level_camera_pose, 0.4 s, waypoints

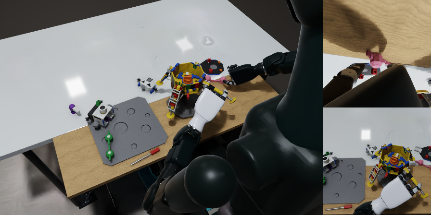R 303 861 868, -44 76 47, -74 0 -68, 42, tips -28 49 215, -21 106 209, -28 67 143, -46 80 131, -69 89 130. L 235 735 661, 64 16 75, 16 -98 8, 22, tips 8 72 218, 2 115 213, 16 73 153, 34 84 140, 58 94 142. Camera 901, 0 78 63, 100 0 0
R576715467456576547426500432042t500500500i500500500m500500500r500500500l500500500 L559684415564516575516402508022t500500500i500500500m500500500r500500500l500500500

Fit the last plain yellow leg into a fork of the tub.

R576715467456576547426500432048t500501500 L556691417557520580553416484029t500501500
